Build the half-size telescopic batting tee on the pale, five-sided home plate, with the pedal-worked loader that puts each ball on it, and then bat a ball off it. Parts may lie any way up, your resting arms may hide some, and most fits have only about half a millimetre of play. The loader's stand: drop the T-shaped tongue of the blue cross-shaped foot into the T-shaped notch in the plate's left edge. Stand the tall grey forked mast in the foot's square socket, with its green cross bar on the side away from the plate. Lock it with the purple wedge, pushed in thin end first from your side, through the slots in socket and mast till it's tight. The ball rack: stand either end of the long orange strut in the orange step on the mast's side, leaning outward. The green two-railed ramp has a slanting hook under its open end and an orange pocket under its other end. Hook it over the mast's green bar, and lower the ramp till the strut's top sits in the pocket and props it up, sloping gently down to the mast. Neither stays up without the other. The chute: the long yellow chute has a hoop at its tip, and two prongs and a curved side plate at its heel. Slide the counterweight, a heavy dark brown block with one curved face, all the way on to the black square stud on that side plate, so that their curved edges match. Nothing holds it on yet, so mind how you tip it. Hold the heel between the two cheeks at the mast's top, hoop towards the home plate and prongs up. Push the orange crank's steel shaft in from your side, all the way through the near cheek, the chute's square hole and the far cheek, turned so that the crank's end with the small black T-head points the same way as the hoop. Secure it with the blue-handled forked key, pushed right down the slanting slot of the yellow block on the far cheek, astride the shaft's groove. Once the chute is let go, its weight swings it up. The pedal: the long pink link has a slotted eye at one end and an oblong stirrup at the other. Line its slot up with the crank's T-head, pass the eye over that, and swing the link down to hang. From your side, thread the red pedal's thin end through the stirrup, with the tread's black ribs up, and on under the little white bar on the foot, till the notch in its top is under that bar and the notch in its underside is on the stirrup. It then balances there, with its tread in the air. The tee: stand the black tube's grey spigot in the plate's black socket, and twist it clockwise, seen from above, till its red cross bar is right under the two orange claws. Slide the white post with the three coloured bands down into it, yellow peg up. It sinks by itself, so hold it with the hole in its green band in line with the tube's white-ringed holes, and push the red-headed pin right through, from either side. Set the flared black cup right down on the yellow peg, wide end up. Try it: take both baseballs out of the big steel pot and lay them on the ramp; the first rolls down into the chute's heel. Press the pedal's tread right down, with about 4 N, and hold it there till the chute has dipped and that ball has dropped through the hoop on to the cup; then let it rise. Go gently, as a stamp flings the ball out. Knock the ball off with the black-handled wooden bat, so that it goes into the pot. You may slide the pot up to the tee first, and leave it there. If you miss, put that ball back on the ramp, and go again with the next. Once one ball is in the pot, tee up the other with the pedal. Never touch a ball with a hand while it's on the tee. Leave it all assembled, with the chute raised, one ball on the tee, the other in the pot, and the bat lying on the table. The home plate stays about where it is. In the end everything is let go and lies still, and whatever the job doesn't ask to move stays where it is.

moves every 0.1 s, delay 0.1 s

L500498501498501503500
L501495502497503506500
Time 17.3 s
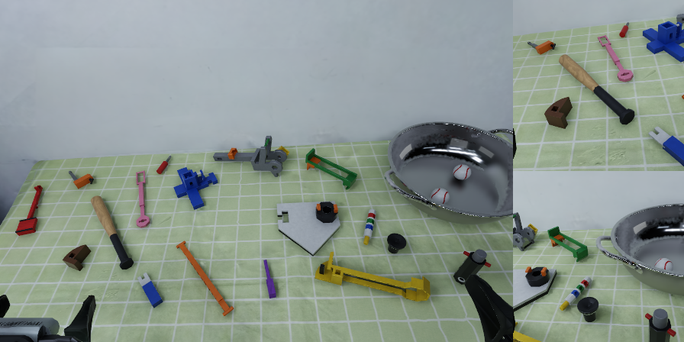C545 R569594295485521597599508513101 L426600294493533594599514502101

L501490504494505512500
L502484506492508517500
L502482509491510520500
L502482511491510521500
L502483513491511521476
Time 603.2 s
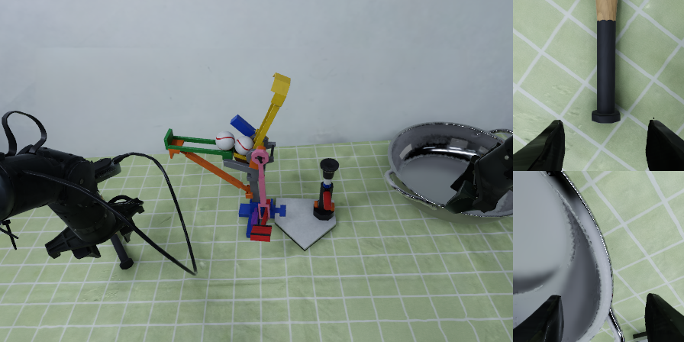C545 R580615340473594521443502418044 L428619328485596522581500558045

hold
R500505500500497499500 L499507502500500501490
R500511500500495499500 L499515503500500501490
R498516502500495499500 L498523506500500500495
R497518503500496499500 L497526507
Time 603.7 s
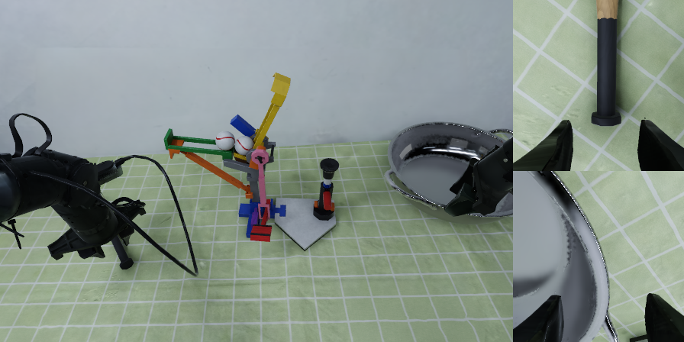C545 R579617340472594519445501417044 L428622328485597520581500558036

R497516504501497499500 L497525506
R497512504501497499500 L497519504
R497508504502497499500 L497516504
R497506504 L497513503
R497505504 L497512503
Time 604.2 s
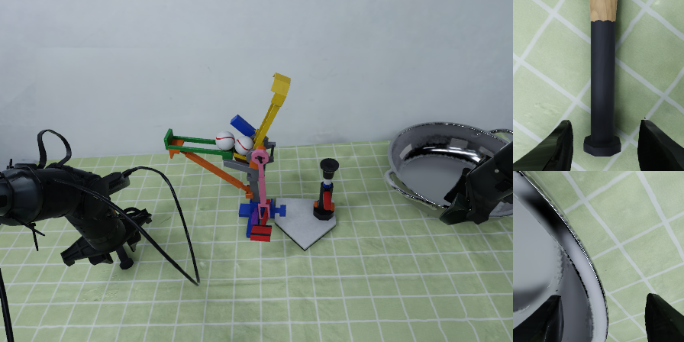C545 R579622340472594518447500415044 L427630330485597520581500558036

R497504504 L497511502
R498504503 L497510502
R498503503 L498508501
R498502503 L498508501
R498501503 L498508501
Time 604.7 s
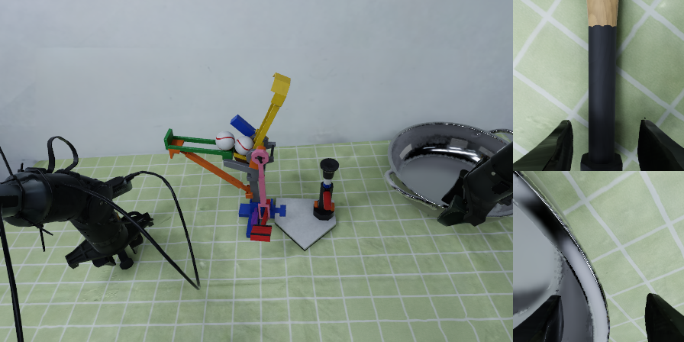C545 R579623340472594518447500415044 L427634331485597520581500558036

R498501503 L498506500
R498501503 L498504499
R499501502 L499502499
L499502499
L499502499
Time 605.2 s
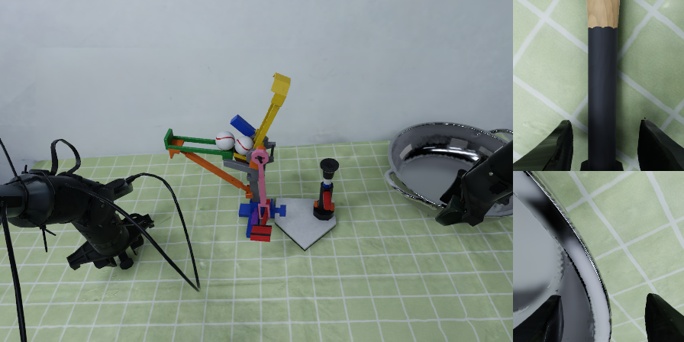C545 R578624341472594519448502415044 L427635331485597520581500558036

L499502499
hold
hold
hold
hold
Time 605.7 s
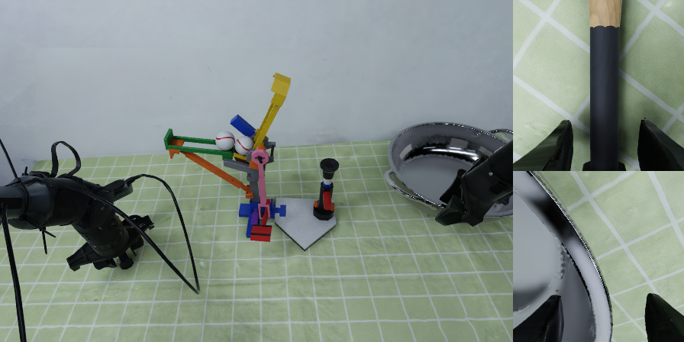C545 R578624341472594519448502415044 L426636331485597521581500558036

R500500500500500500460 L500500500500500500464
R500500500500500500460 L500500500500500500464
R500500500500500500471 L500500500500500500479
R500500499499500501491 L500500500501500500486
R500500500499500501491 L500500500500500500486
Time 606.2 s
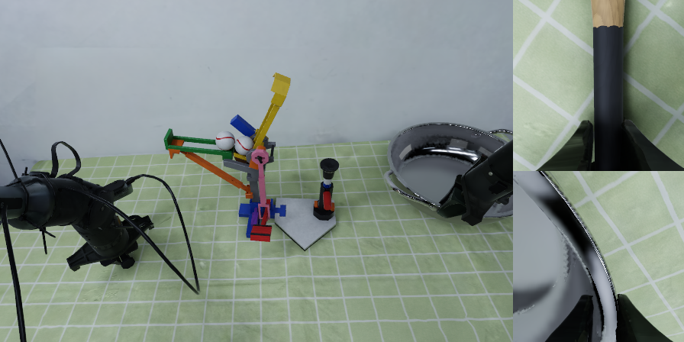C545 R578624341472594520448502415011 L426636331485597521581500558015

R500500500500500500491 L500500500500500500486
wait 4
R498500498 L501495499
R496500496500499500491 L501491498
R493500491500497500491 L503482494500501500490
R489501486500496500491 L505474491500502500490
R484501480499494500491 L511470482500508500490
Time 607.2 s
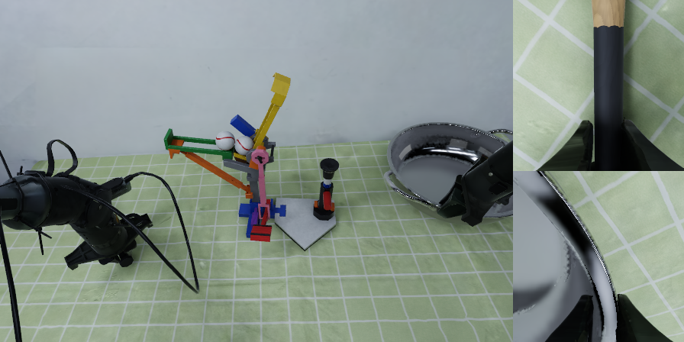C545 R578624341473594520448503415011 L426633331485596522581499558015

R481501475498493500491 L516470473499513500490
R485501480498494501491 L514480478499511500490
R485501479498494501491 L516481477499513500490
R484501478498493501491 L518479474499515500490
R485501480498494501491 L516481477499513499490
